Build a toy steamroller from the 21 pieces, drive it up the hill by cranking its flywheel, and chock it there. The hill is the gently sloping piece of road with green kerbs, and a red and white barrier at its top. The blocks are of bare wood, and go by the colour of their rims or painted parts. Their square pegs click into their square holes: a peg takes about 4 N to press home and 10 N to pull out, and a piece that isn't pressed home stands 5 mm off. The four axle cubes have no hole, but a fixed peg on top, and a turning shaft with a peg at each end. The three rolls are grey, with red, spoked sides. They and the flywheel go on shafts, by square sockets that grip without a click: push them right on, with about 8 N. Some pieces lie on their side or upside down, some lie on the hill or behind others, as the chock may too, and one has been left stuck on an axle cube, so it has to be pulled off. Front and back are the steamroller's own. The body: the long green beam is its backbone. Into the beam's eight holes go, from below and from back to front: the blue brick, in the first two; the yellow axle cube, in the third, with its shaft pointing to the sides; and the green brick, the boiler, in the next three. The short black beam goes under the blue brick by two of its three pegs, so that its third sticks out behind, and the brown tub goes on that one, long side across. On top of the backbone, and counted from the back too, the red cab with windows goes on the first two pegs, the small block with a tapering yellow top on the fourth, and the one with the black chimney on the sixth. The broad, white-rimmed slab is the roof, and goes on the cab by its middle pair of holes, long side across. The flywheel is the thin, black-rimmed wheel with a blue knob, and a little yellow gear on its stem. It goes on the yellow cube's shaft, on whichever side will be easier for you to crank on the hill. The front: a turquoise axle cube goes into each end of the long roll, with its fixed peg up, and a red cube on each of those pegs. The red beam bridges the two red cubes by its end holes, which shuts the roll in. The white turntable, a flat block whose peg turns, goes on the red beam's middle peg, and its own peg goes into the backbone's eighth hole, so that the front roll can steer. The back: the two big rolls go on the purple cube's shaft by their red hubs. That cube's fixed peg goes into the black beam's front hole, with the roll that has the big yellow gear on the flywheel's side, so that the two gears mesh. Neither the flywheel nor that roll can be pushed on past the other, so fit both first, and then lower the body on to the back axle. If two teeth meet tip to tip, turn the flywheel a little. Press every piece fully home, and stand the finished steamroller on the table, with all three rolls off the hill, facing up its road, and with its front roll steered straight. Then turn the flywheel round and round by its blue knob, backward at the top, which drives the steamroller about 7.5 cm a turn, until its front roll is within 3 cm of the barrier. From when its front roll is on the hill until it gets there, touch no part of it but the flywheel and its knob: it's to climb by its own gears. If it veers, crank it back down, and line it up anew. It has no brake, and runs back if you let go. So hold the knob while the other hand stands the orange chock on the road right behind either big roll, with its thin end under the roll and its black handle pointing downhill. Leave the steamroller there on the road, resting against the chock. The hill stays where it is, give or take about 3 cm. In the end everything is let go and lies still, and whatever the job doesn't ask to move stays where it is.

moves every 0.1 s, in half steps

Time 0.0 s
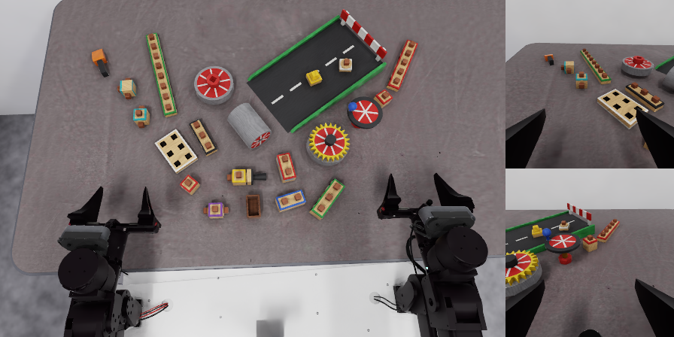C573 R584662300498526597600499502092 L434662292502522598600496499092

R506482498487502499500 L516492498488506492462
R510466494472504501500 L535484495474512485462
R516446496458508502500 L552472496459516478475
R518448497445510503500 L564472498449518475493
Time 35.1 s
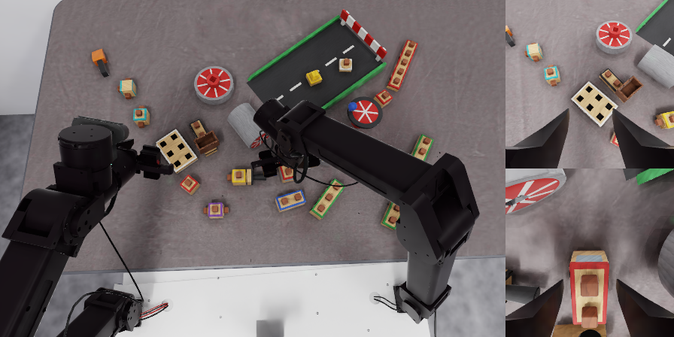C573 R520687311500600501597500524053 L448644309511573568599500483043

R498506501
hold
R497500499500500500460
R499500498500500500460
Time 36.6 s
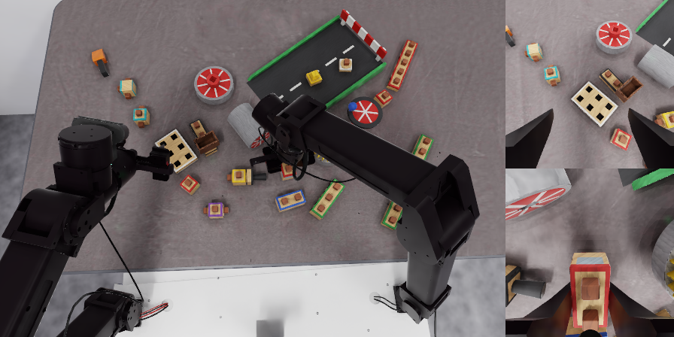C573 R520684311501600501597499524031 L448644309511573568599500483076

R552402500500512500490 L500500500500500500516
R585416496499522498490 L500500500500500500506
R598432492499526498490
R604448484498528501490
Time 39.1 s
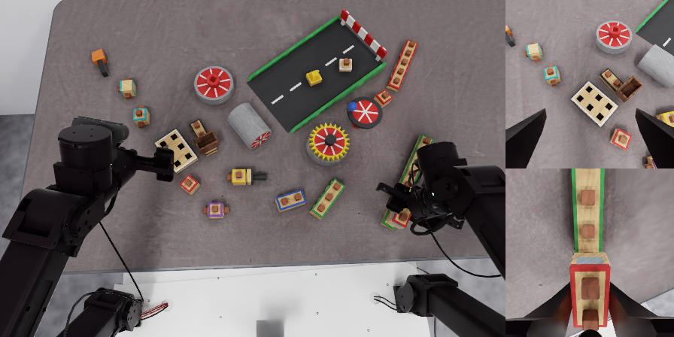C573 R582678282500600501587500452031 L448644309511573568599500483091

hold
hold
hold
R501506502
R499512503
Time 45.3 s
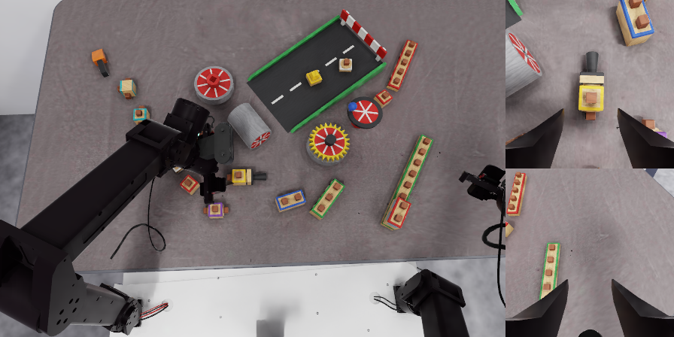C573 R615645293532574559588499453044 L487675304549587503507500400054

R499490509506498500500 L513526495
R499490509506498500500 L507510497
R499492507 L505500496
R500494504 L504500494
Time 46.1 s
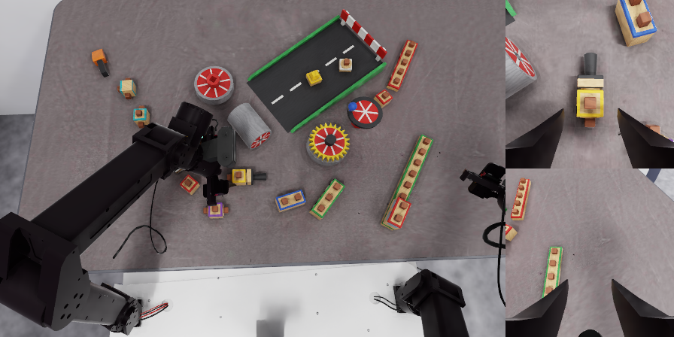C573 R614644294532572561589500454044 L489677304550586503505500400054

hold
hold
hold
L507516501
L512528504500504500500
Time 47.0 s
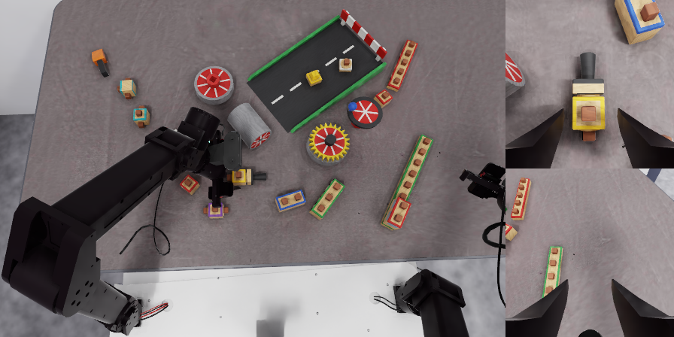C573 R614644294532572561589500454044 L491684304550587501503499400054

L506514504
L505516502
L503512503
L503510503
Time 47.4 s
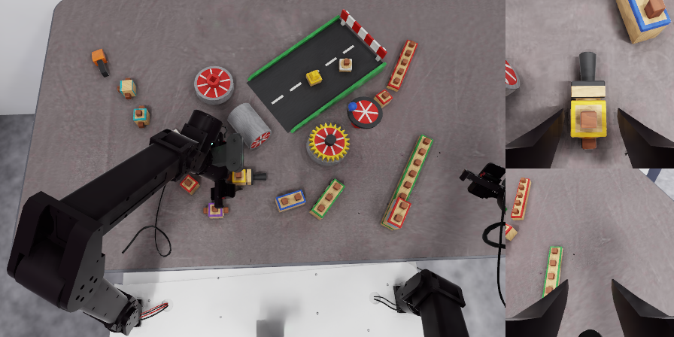C573 R614644294532572561589500454044 L492686304550586501503499400054

L503512503
L503510503
L501504502
L501500502501498502460
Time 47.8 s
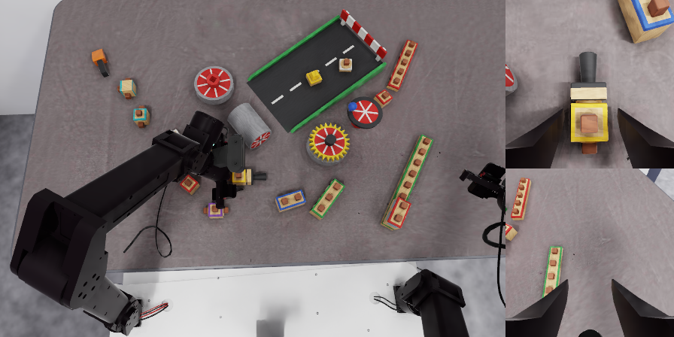C573 R614644294532572561589500454044 L493687304550586500503499400047

L499500503501498502460
L499502503501498502460
L497500503501498502470
L497500503501498502470
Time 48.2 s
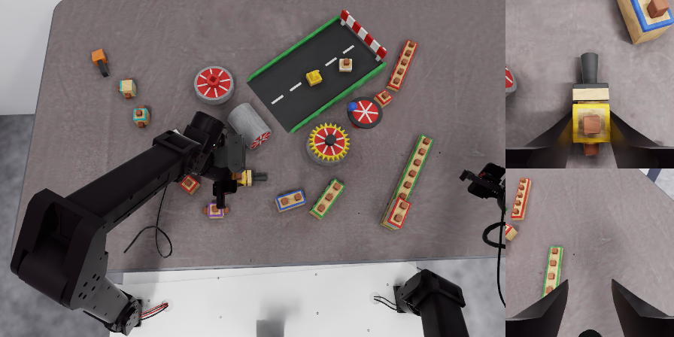C573 R614644294532572561589500454044 L493687304550586500503499400031

L497500503501500502470
L497500503
hold
hold
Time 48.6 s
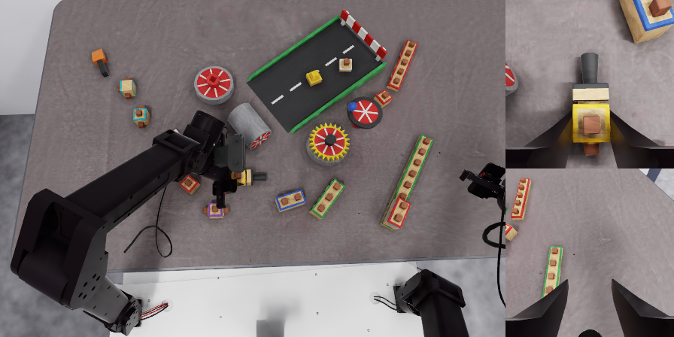C573 R614644294532572561589500454044 L492687304550587501503499400031

hold
R480508508499496513500 L501470502
R458514515497492525500 L502440504
R433522516494490539500 L521422487489494489490
R419526513492490549500 L537424468475488482490
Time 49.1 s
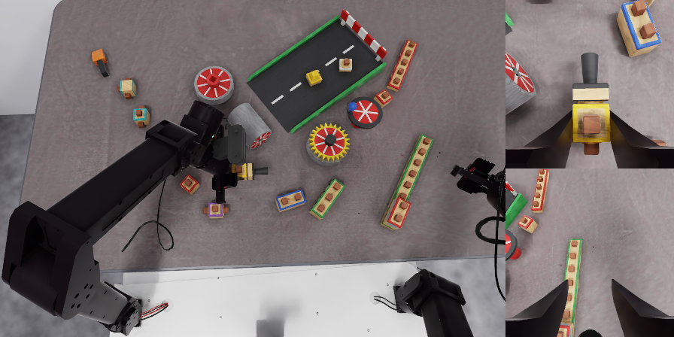C573 R608646297519576562590511458044 L493679305550586501504499400031

R411526508487492553500 L552438448458484476490
R409522505483492554500 L557448444452482472490
R409516498479494554500 L557456443448482474490
R409514494477494555500 L555454445445482475490
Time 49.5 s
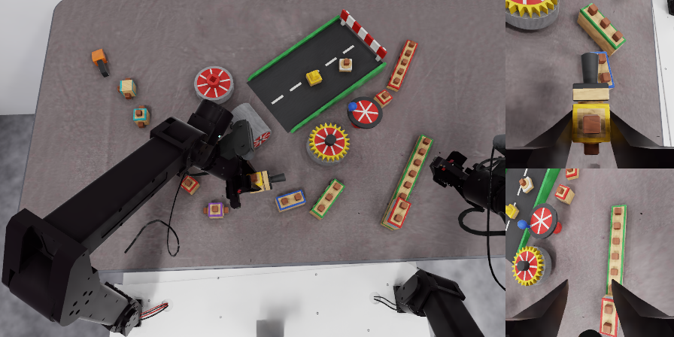C573 R589650299485583553584539462044 L504668295564575484513468406031

R410510485472496553500 L554452446443484476490
R410506480469498551500 L550454447441486477490
R413502477466500548500 L547452446440488481490
R414498474463500547500 L544450448439490484490
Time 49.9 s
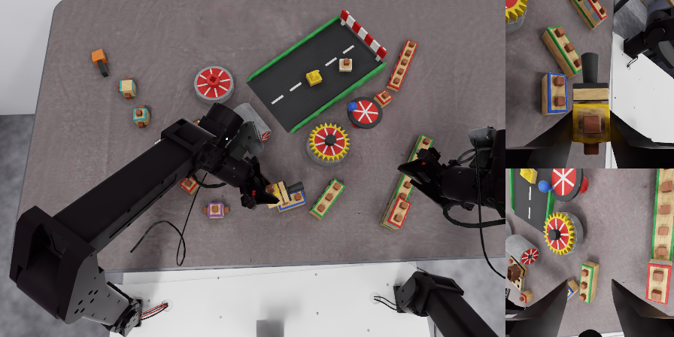C573 R573651297457582537570556455044 L513661286575558467516436425031

R416494469459500547500 L540446449436492485490
R419490466455502544500 L536446451435494488490
R423486464452502541500 L529448456440498490490
R424482462451502539500 L525448460444500490490
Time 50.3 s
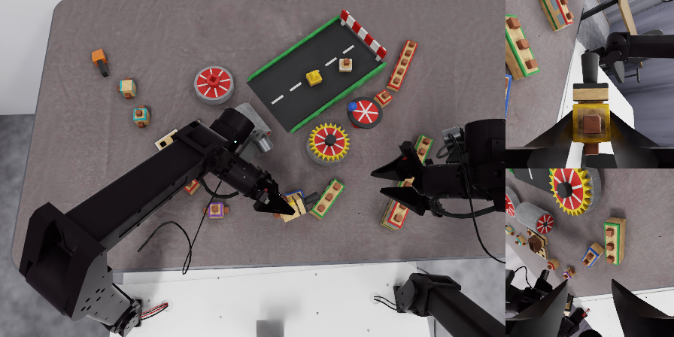C573 R558649292436575516554559440044 L519652278579537452513412454031

R428478460448504536500 L518458469454500493490
R430476460445504535500 L514466475465500495490
R432474461442504532500 L507480486481500497490
R434472460438504529500 L504488494490500497490
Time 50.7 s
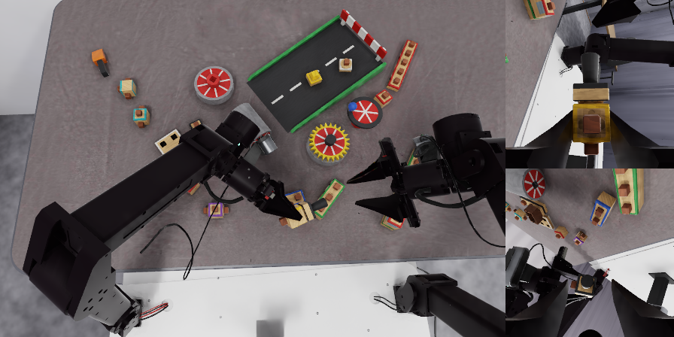C573 R544645286421561495542548423044 L521648275580527446512405471031

R437478463444502523500 L501492497
R440484464449502518500 L501492497
R453498474467502509500 L501492497
R464508485483504505500 L501492497
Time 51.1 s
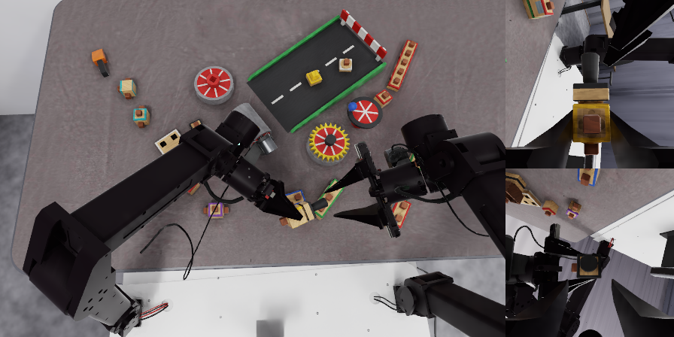C573 R534643280416551482538533414044 L521647275580526446512405472031

R480508493492504501500 L501494497
R492500497494502500500
hold
R501500493494500500500
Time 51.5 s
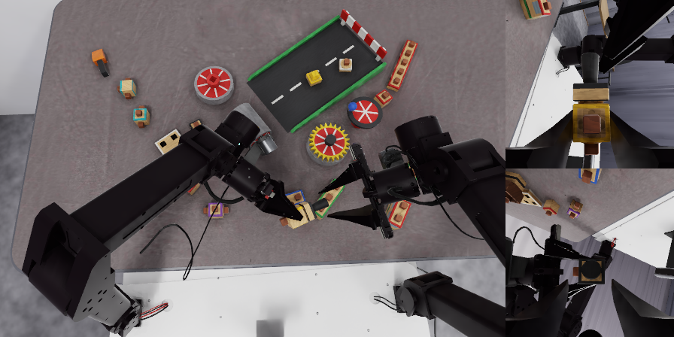C573 R532643280415550483537533413044 L521647274580525446511405472031

R501502493494500500500
R501502493494500500500
R500500496
hold
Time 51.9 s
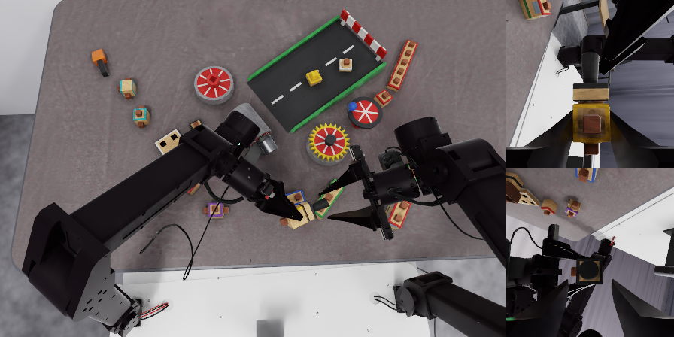C573 R532643280415549482537531412044 L521647274580525446511404472031

hold
hold
hold
R487508501501496497500
R478512498505494496500
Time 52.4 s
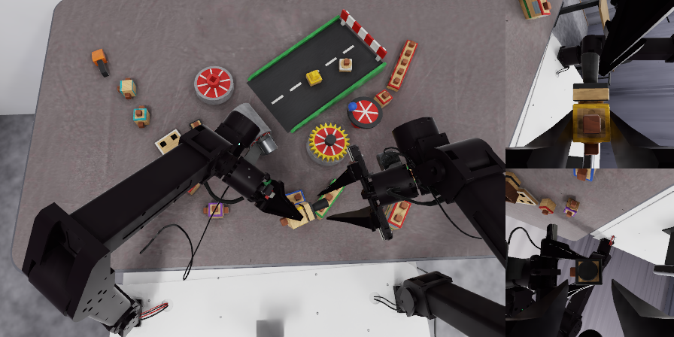C573 R531644279416549480539530413044 L521647274580525446511404472031

R480512499506496498500
R486512502
R486512502
R486512502
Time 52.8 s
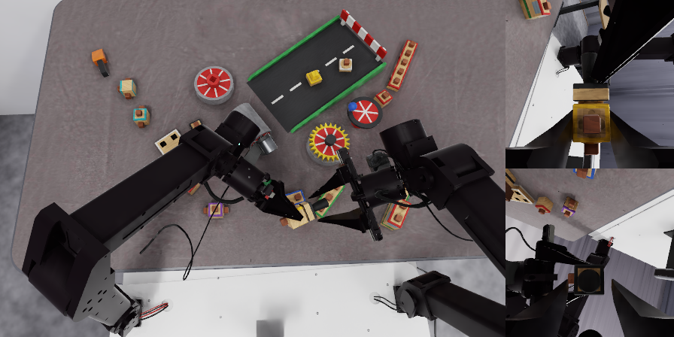C573 R528646278416550479540531414044 L521647274580525446511404472031

R493506503
R493506503
R489508500
R487510501
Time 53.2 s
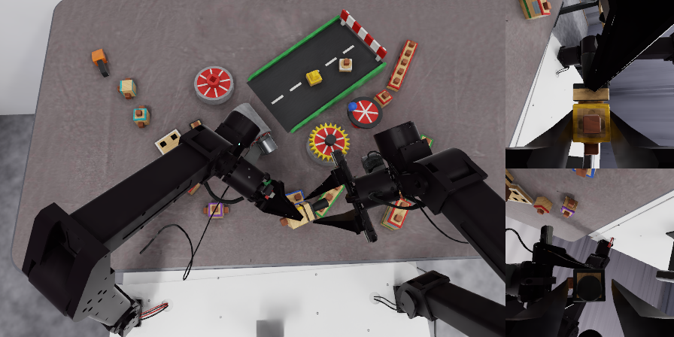C573 R526647278416550479540531414044 L521647274580525446511404472031

R488508503
R493506505
R497504503
R502502504503502497460
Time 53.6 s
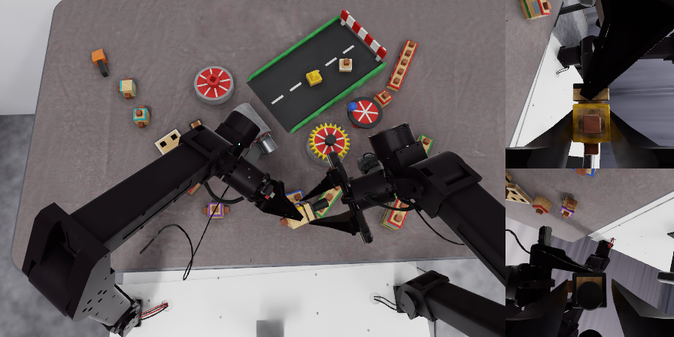C573 R524648278416550479540531414037 L521647274580525446511404472031

R502502504503500497460
R501502502503500497470
R501502502504500498470
R502502504504502498470
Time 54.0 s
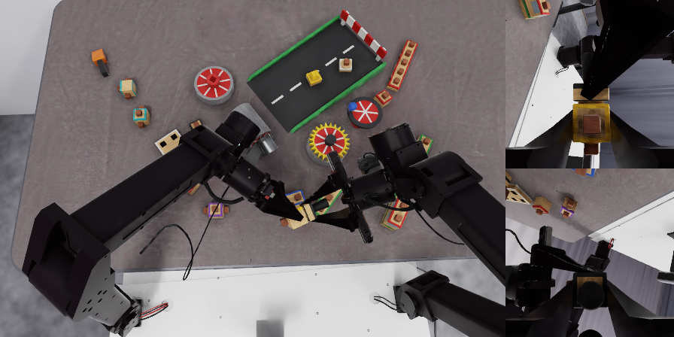C573 R524648278416550479540531414031 L521647274580525446511404473031

R502502504
R502502504
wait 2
R506504504501502497490 L496504500497500503490
R511508506500502496490 L492506497496500506490
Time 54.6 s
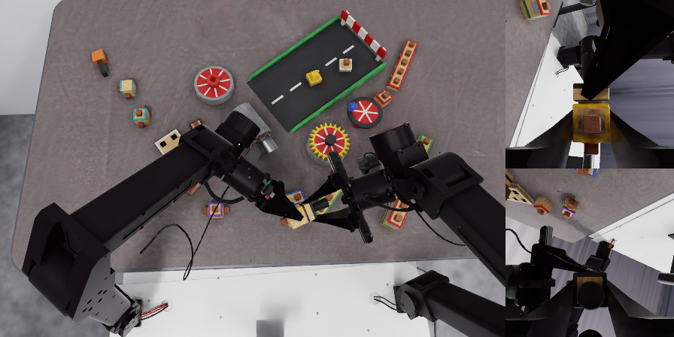C573 R524647278416550479540532414031 L521646274580525446511405472031

R512508508500504494490 L492508497496500506490
R516514508498506490490 L489512494493500509490
R520518511499508487490 L485516491488498513490
R521522515500508485490 L483518490486498514490
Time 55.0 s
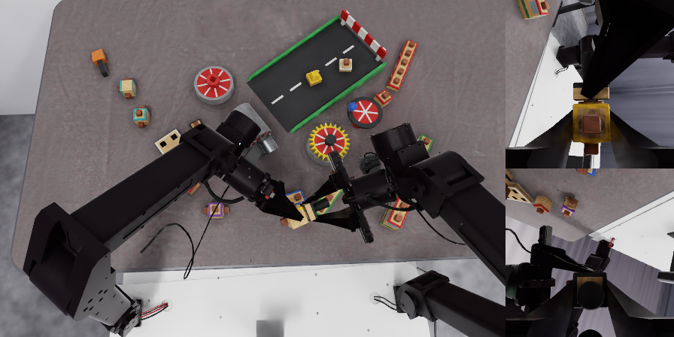C573 R526648278417552480540531413031 L520647274580525445512404474031

R524524516502510484490 L480520489483498518490
R510510504501502493490 L491510493493498509490
L497508499
R498496496 L500506500
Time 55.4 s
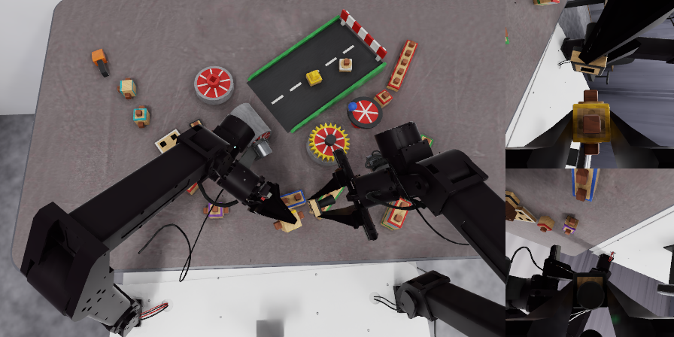C573 R528651280420558484539529413031 L518648273579526445518404480031

R498498496
R498498496
R498498496
R498498496
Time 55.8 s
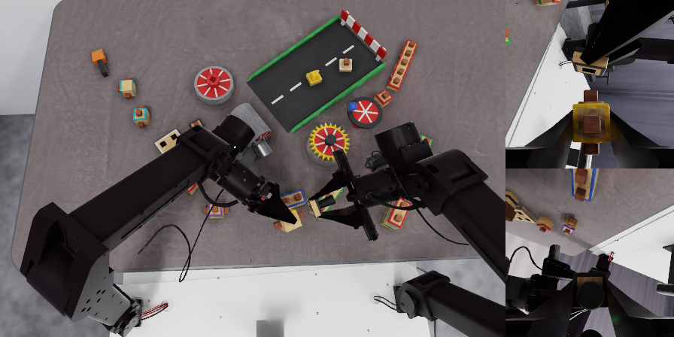C573 R528651280420558483539529413031 L518649273579527445518404479031

R497498499
R499498498
hold
hold
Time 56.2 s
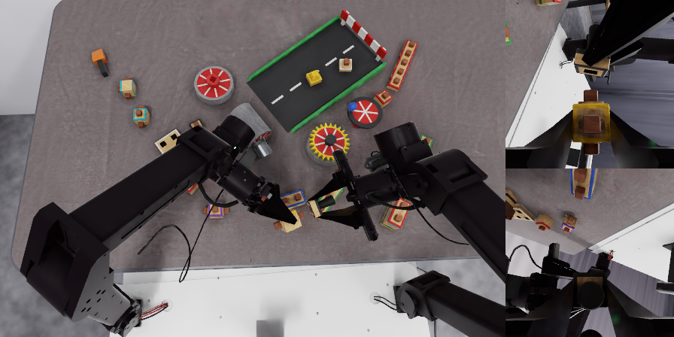C573 R528651280420557483539529413031 L518649273579527445519404479031

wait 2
R520500511506500500490 L500512504506498515490
R541502522510500498490 L500526506512498530490
R553508528530494490490 L496538512519492546490
R554514528549490482490 L490546519523488556490
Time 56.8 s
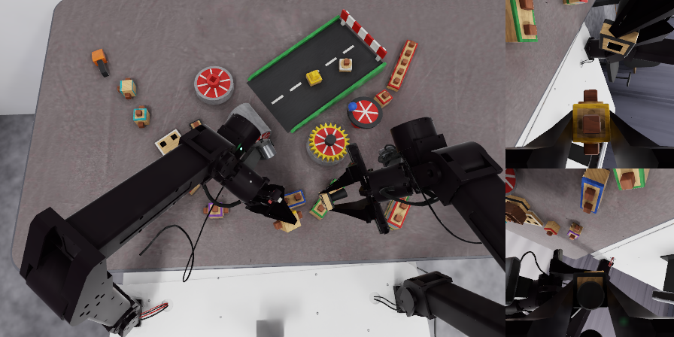C573 R535651284421561489540538417031 L518654274573548450538412471031

R556516531559488476490 L484548530526482559490
R558516532560488473490 L480546536528478558490
R559514534561486469490 L474542543531472554490
R560512536559486465490 L472538548532470552490
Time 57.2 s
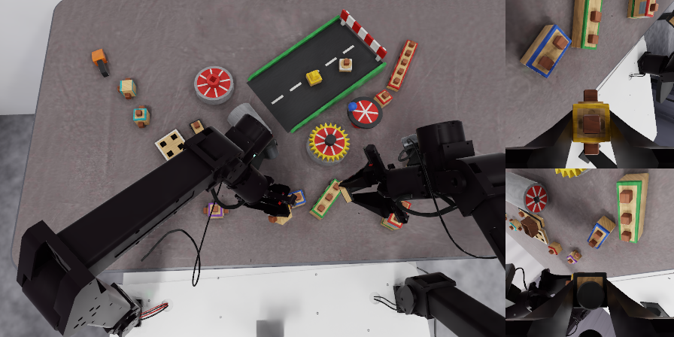C573 R545653289432573509553557438031 L514662280555578471570438464031

R563508537558486463490 L471532557534468547490
R565504538556488462490 L471530561537466543490
R566500536554488459490 L470526564539464538490
R568496535551488456490 L469526567542462535490
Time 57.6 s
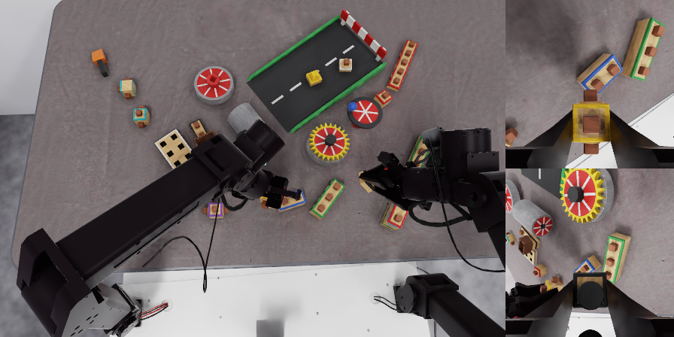C573 R557653295448580530571560462031 L509668290534594500589467469031

R572492533548488453490 L467530567543460532490
R574488533547490451490 L465530568544460529490
R576484527544490448490 L465526568547460524490
R578480527541492447490 L464524566548458522490
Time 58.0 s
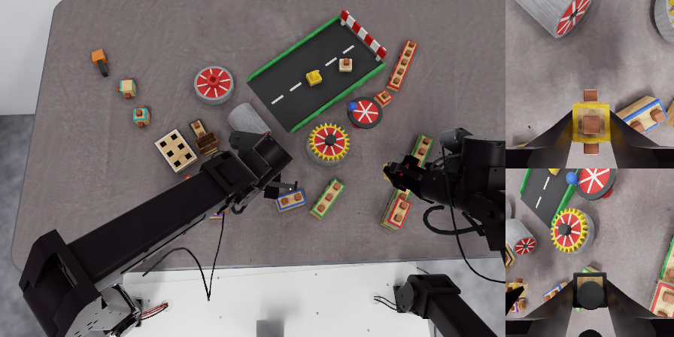C573 R569651299468582548588545482031 L503674300513594531598491485031

R581478523536494446490 L469528556545462516490
R581474519534496445490 L473532550542466513490
R575470515530496447490 L483538533526478507490
R569470511525498449490 L492542518513488501490
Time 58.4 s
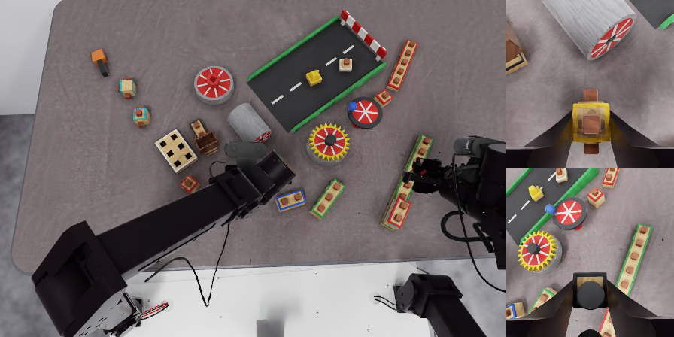C573 R583647301492578563598517491031 L499682306500587550600500500031

R555474508518500460490 L497532510506494500490
R545478505515500468490 L497522510
R526484507510500481490 L497510510
R514488507507502491490 L496510506
